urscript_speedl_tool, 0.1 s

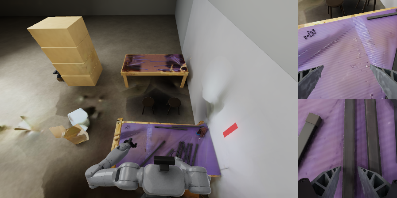R 305 1522 292, 16 94 31, 90 0 -44, 28. L -200 1309 422, 20 83 53, 95 -2 -33, 83. Camera 1539, -1 78 63, 100 1 0

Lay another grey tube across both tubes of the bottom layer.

speedl(in_tool([0.004, 0.013, 0.004, -0.02, 0.01, -0.03]), a=5) # right
rq_move(255) # right
speedl(in_tool([0.000, 0.000, 0.000, 0.00, 0.00, 0.00]), a=5) # left
rq_move(0) # left
